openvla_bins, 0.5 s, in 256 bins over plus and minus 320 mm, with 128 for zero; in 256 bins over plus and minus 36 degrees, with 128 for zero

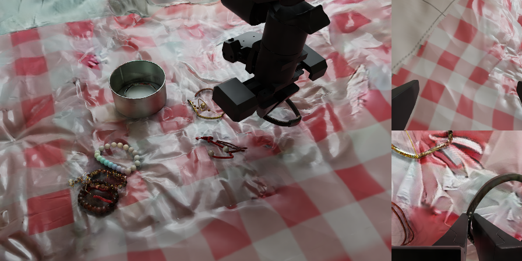R 114 -32 582, -3 60 80, 82 -44 37, 3. L -371 120 124, -51 -6 86, 76 -50 41, 86. Camera 465, 0 -63 -78

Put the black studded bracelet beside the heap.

128 131 131 128 128 128 0 128 128 128 128 128 128 255
